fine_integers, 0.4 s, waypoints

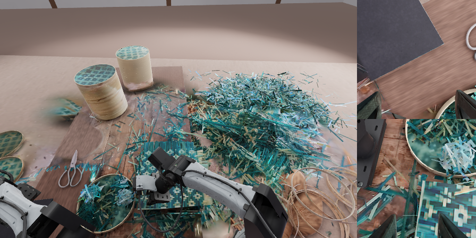R 167 98 172, -16 58 -80, 98 18 -7, 38. L 144 547 194, 17 38 -91, 91 -41 0, 70. Camera -79 -11 847, 70 -1 -71, -3 -100 -1
16690,9824,17175,-16610,-19482,-4788,3802,14418,54674,19448,-24063,-15485,-5286,7045

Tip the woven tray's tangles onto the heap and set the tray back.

12777,23529,7847,-12033,-21539,-4266,3816,14368,54569,19337,-24119,-15522,-5183,7050
